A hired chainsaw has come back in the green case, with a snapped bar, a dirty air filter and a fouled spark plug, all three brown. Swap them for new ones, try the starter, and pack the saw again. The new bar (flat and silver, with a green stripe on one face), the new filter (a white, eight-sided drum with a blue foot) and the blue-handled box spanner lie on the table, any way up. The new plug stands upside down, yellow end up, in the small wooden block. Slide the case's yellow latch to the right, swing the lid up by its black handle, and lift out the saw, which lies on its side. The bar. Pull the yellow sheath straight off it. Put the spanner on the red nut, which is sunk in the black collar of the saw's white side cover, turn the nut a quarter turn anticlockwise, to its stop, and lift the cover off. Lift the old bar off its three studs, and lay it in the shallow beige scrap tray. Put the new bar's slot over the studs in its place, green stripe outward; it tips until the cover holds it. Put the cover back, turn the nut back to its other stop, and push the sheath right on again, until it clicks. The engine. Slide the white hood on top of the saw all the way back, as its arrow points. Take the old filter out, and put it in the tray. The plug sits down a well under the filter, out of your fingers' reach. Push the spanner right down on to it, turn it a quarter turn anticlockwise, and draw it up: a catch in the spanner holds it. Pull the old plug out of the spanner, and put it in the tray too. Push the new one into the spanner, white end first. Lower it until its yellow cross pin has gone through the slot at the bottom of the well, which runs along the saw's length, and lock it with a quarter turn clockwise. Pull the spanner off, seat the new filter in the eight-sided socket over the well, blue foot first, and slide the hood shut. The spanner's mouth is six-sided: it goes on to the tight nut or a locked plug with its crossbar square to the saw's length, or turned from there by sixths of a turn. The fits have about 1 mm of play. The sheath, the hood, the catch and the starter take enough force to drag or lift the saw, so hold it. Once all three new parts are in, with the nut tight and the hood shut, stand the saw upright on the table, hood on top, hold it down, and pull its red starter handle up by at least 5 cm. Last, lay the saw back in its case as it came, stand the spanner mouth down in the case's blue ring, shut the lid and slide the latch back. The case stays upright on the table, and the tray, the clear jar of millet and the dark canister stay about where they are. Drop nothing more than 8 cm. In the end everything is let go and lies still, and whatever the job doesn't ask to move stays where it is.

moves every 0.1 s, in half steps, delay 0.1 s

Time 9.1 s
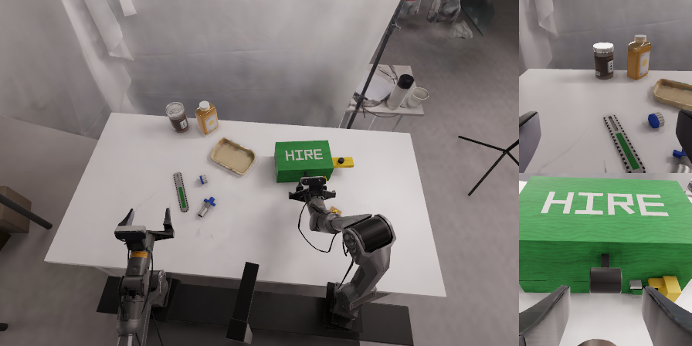C559 R544739388497550587600500504055 L414709345495515599600505504100

R499524548
R500516532
R501510514
R504504504
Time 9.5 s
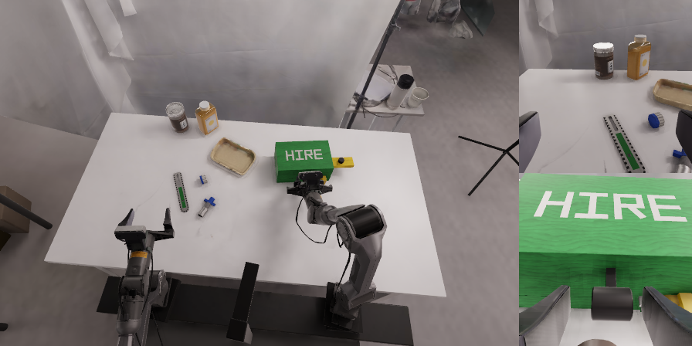C559 R543743395496550587600500505055 L414709345495515599600505504100

R504502500
R504502500
hold
R502502500500500500460
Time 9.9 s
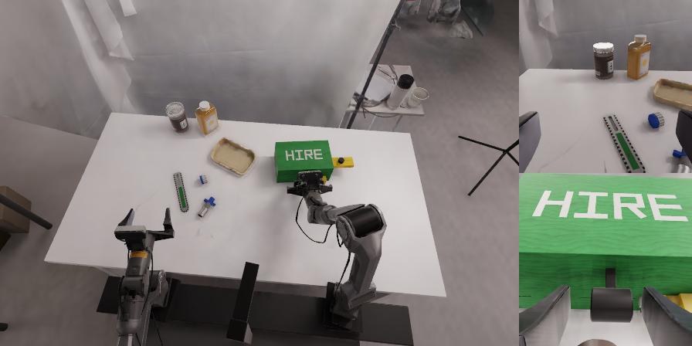C559 R543743395496550587600500505055 L414709345495515599600505504100

R502502500500500500460
R502502500500500500460
R500502498500498500473
R500502498500498500473
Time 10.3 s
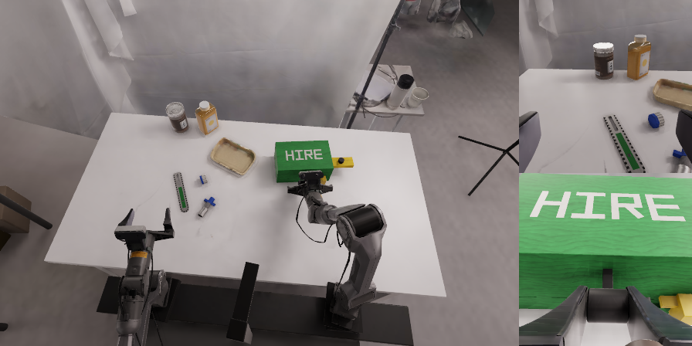C559 R543743395496550587600500505028 L414709345495515599600505504100

R500502498500500500473
R500472502502500500490
R500442506506500500490
R499410526510500499490
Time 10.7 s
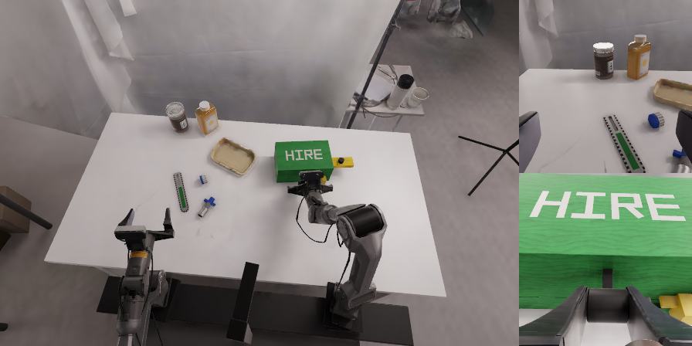C559 R543742395495550586600501505028 L414709345495515599600505504100

R498384544516500499490
R498378564518500499490
R496376580522500501490
R495386594522500501490
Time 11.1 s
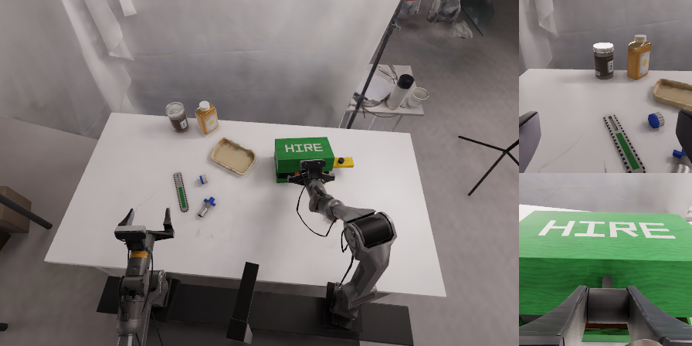C559 R543729402495546588600501505028 L414709345495515599600505504100

R495404598518500501490
R495426592516500501490
R495444588514500501490
R496456574512500499490
